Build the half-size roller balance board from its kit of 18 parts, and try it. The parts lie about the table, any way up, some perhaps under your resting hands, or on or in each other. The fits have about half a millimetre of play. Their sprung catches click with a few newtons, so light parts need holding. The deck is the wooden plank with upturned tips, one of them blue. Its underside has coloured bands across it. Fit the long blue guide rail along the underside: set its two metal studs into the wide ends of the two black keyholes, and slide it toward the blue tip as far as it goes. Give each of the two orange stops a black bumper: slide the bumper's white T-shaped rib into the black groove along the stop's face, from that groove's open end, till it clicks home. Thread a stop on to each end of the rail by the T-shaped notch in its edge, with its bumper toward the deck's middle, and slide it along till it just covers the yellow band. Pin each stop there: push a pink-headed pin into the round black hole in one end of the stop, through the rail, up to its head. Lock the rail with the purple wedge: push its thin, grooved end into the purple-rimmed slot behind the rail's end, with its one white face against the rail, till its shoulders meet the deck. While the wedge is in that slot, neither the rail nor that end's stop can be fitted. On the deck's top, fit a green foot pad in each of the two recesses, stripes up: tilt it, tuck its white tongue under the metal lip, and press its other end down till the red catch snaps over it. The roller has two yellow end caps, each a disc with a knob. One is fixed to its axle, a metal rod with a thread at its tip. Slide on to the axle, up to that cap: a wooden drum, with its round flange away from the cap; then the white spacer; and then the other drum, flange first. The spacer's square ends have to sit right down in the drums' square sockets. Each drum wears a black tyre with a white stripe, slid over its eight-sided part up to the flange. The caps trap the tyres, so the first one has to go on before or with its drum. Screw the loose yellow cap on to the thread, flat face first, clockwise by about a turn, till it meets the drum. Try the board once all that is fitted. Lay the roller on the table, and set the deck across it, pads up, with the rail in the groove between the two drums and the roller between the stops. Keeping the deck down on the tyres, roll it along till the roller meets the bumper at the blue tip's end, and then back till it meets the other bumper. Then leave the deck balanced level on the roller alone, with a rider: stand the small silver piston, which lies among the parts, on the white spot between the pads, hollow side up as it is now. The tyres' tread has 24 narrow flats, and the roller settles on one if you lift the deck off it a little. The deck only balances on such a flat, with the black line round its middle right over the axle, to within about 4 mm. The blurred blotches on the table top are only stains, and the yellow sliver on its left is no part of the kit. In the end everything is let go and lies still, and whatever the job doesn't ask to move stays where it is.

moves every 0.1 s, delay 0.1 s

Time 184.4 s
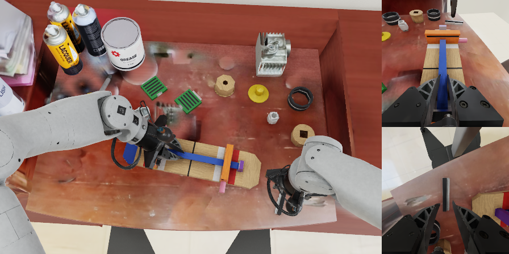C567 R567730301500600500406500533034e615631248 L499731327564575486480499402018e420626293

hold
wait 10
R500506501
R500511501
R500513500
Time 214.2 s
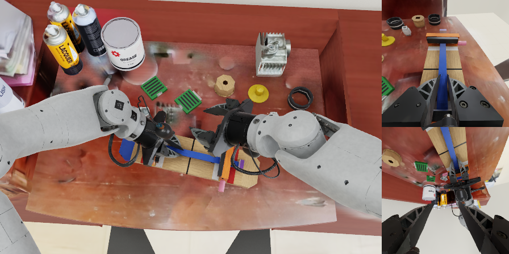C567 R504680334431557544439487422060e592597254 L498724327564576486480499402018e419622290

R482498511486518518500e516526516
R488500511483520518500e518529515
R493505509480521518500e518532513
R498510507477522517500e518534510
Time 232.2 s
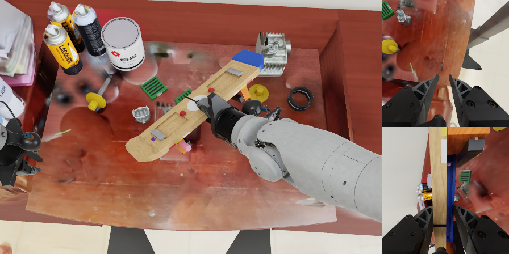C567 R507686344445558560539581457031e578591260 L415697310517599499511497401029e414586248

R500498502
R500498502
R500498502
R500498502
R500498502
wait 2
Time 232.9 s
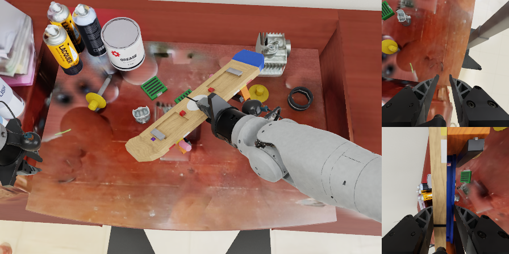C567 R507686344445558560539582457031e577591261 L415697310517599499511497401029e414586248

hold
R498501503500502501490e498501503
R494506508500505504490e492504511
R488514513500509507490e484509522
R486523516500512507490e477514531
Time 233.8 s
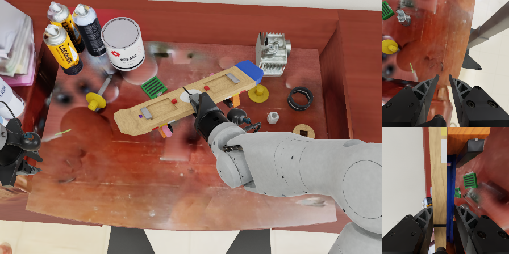C567 R502699355460548578514588454031e563601278 L415697310517599499511497401029e414586248

R488552484500513498490e464541531
R489547478500510496490e467540524
R489540475500507495490e472536517
R491531477499505495490e479529512
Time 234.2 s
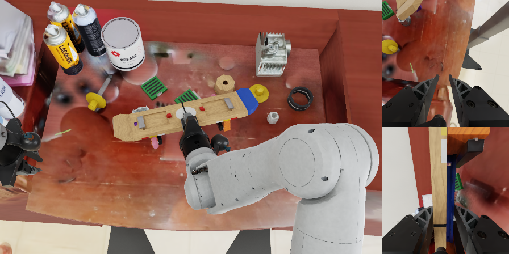C567 R499717350478547586509588454031e550615290 L415697310517599499511497401029e414586248

R493519484499502497490e488518506
R496507493e495508502
R499502498
hold
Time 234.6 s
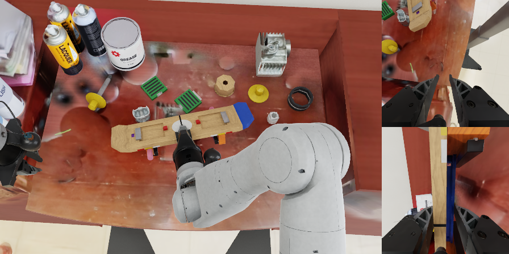C567 R497724345483548586511588453031e545622293 L415697310517599499511497401029e414586248

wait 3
R499504500
R499508500
R500510500
R500510500
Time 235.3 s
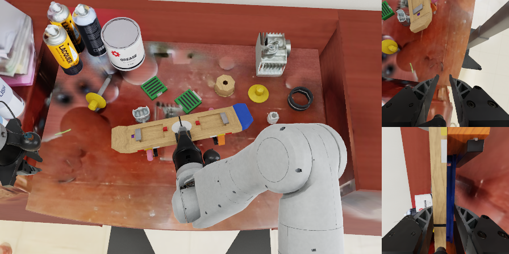C567 R497726345483548586511588453031e544624294 L415697310517599499511497401029e414586248

R500506500500500500540
R500502500500500500540e495499499
R500502499499500500540e495498499
R501501499500500500522
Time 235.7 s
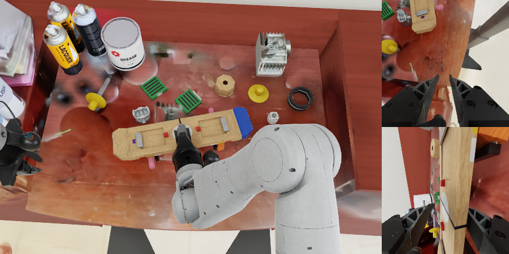C567 R496728345483548586510588453065e543625294 L415697310517599499511497401029e414586248

R501500500500500500507
R501502499
R502503498
R502503499
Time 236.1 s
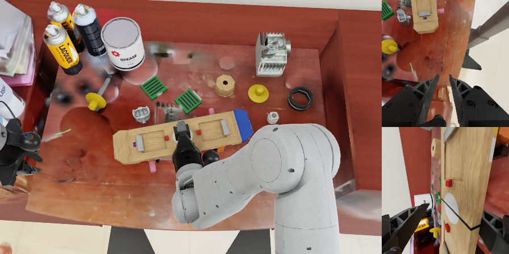C567 R496727345482547586510588454080e543625294 L415697310517599499511497401029e414586248

R501502499
R503499493
R504497488
R504496486
R504495487
R504495488
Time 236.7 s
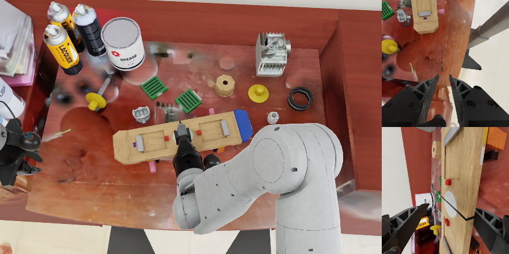C567 R497725342482547586510588454081e543623293 L415697310517599499511497401029e414586248

R504496489
R504498491e497493497
R504498491e496493497
R503498491
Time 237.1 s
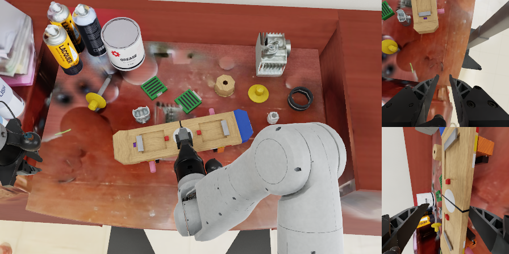C567 R498723338482547586510588454081e543621293 L415697310517599499511497401029e414586248

R503498492
R502498493
R502499493
R503499494
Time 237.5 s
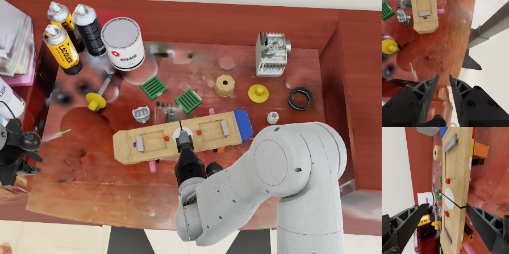C567 R498722335482547586510588454081e543620292 L415697310517599499511497401029e414586248

R503499494
R503499495
R503500495
R503499496e496495497
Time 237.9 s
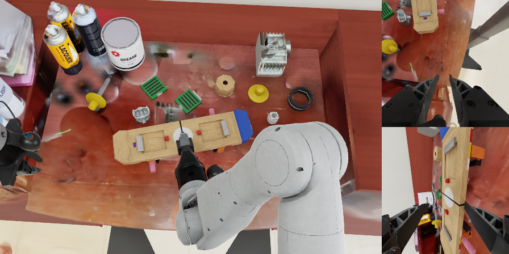C567 R498721334482547586510588454081e543619292 L415697310517599499511497401029e414586248

R502500496e495495497
R502500496
R502501495
R502500496
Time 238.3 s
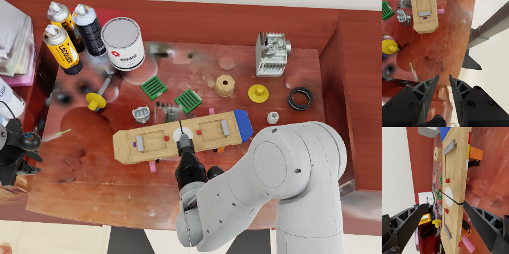C567 R499720333482547586510588454081e542618291 L415697310517599499511497401029e414586248

R502500496
R502500496
R502501496
R503502495
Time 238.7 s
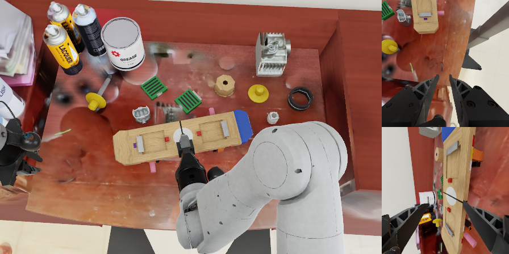C567 R499719332482547587510588454081e542617291 L415697310517599499511497401029e414586248

R503502495
R503502495e496496497
R503502496e495496497
R502502496
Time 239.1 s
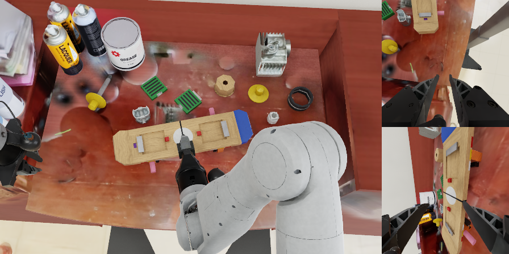C567 R499718331482547587510588454081e541617290 L415697310517599499511497401029e414586248

R503503497
R503504497
R502504497
R502504497
R502504497
R502504497
R502504497
R502503497
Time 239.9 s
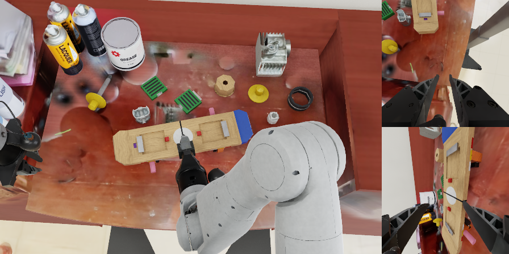C567 R499718331482547587510588454081e541616290 L415697310517599499511497401029e414586248

R501502498
hold
hold
hold
L500500500500500500540
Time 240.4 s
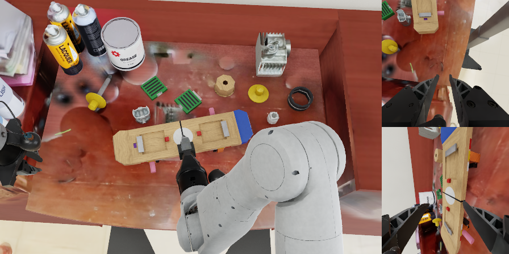C567 R499719330482547586510588454081e541616290 L415697310517599499511497401029e414586248

L500500500500500500540
L500500500500500500533
L500500500500500500514
L500500500500500500505
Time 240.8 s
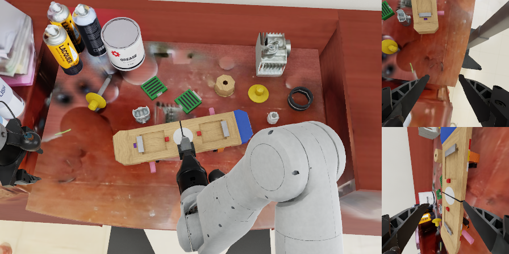C567 R499719330482548586510588453081e541616290 L415697310517599499511497401075e414586248

hold
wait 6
R501487501e508489495
R501463501e522469486
R500454502e526464481
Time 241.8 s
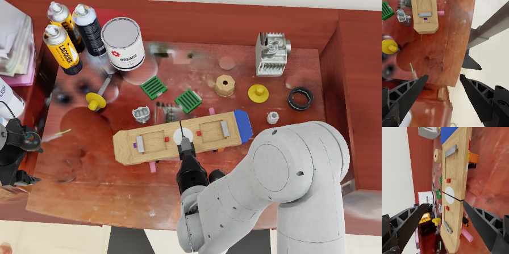C567 R500716330483549585511587452081e542614289 L415697310517599499511497401076e414586248

R498471502e514480488
R499491501
R500498501
R500498501
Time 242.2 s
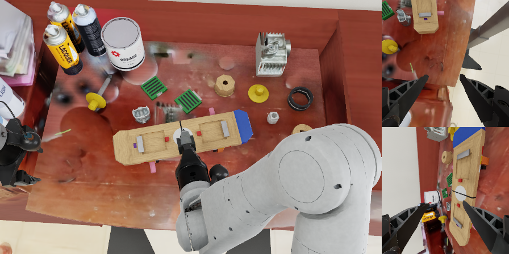C567 R499707330482548586511588453081e548606285 L415697310517599499511497401076e414586248

R500498501
R500498502
R500498502
R500498501
R500498501
R500498502
R501498502
R501498501
R500499501
hold
R508499508500504500500e505499500
R532501523497514501500e516498499
R563504540493528503500e531496497
R591506548490540506500e543496494
R608509541486547512500e553498490
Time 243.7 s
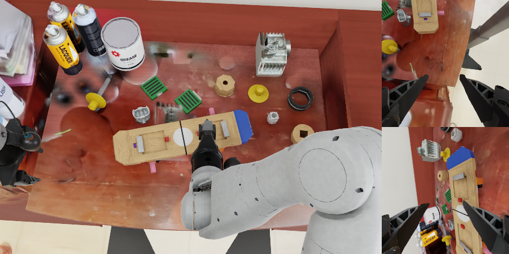C567 R518710339506556583493583444081e557605283 L415697310517599499511497401076e414586248

R614513526484552519500e560500484
R607517511484554526500e562505480
R590519500486553532500e560510476
R571518495489549535500e555513473
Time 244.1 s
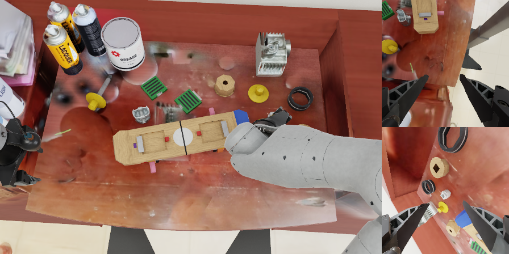C567 R562718344534581547429555456081e580607276 L415697310517599499511497401076e414586248

R553513496493543535500e548515473
R539508500497537531500e539515475
R527504503500527524500e528513480
R517501504501516514500e516508487
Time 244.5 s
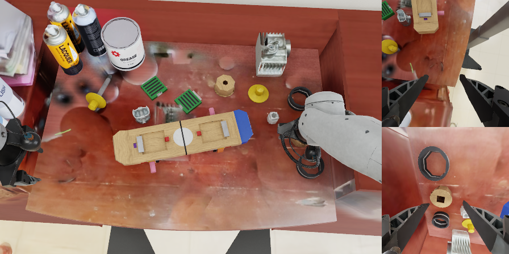C567 R581724340510596525401509505081e597612266 L415697310517599499511497401076e414586248

R509499503501507505500e506503495
R502498502
R501499501
hold
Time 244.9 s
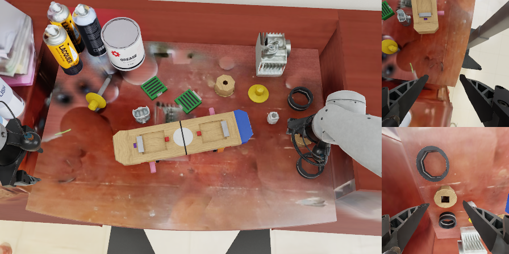C567 R584724341504597526401500515081e601614263 L415697310517599499511497401076e415586249

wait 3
L497500503500500501500e501500503
L489498513500503507500e507499512
L481496527501507514500e515499524
L478495542501511519500e523500537
L482496556500516522500e530505548
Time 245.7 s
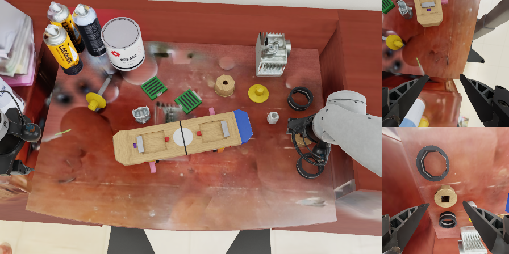C567 R584724341504596526401500516081e601614263 L408695321500600500503500400076e421587257

L494499569500520524500e536513556
L514507578501523523500e541521559
L537518583501527520500e544531559
L560532581501529517500e545541557
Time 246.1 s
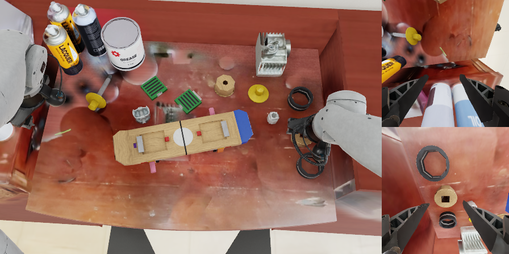C567 R584724341504596526401500516081e601614263 L412695353468594510470500405076e437595277

L581545573501529512500e545548551
L597555558500528506500e544553543
L602560541500525502500e541554533
L598559524499521499500e536551524
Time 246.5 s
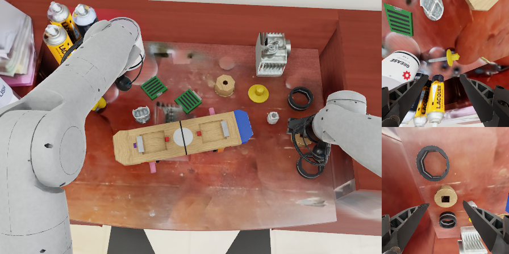C567 R584724341504596526401500516081e601614263 L444711376464589526439498421076e453610292

L586552511499516497500e530545516
L566540503499512497500e522535509
L540525499499507498500e513521505
L516512499e505509502
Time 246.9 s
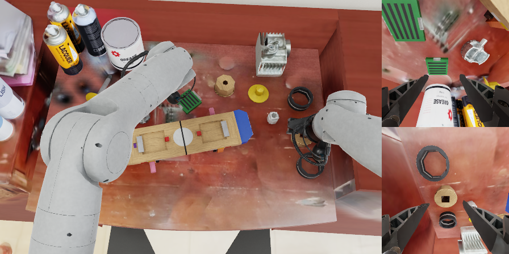C567 R584724341504596526401500516081e601614263 L475728380472590532424499435076e464626298

L504503500
hold
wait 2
L499505502
L498510505
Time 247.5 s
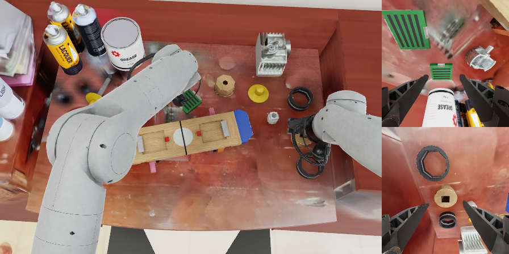C567 R584724341504596526401500516081e601614263 L477730380473591532423500436076e465629299

L497513504
L497512503
L498510503
L498509504
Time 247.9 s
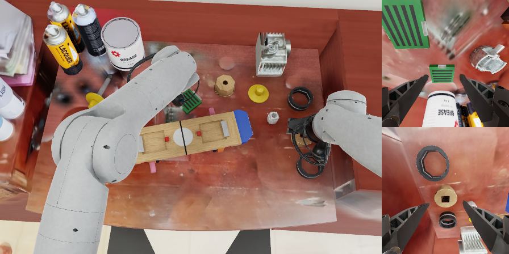C567 R584724341504596526401500516081e601614263 L477734382473591532423500436076e465632300

L498509503
L498508502
L498506501
L498504501
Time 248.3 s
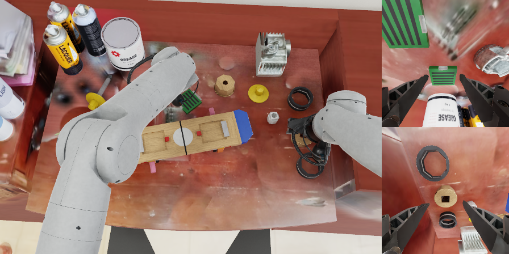C567 R584724341504596526401500516081e601614263 L476737383473591532423500436076e466636300

L499502501500500500460
L499501501500500500460
L499501500500500501460
L499501500500500501460
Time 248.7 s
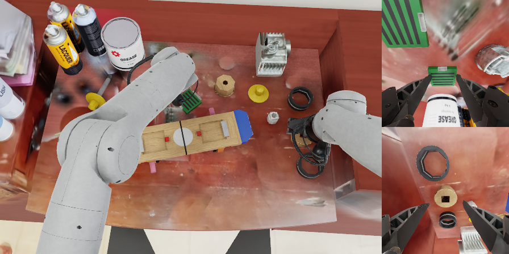C567 R584724341504596526401500516081e601614263 L476737383473591532423500436060e466637300

L499501499500500500460
L499501499500500500460
L499495499
L499489499
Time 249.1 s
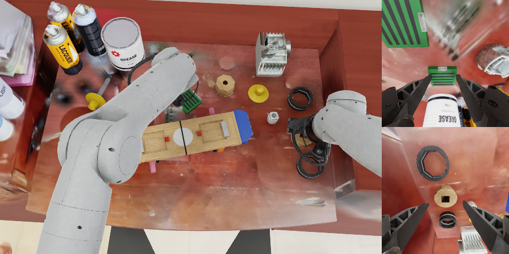C567 R584724341504596526401500516081e601614263 L476737383473591533423500436060e466636300

L499484500
L499486501
L499492501
L499498500
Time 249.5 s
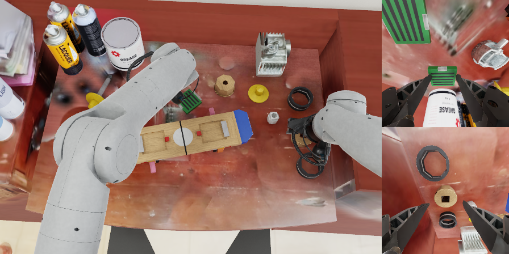C567 R584724341504596526401500516081e601614263 L476733384473590533423500436060e465633300

hold
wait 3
L499499498499502500490e497497500
L500495497497509500490e492491499
L502488496496516501490e485483498
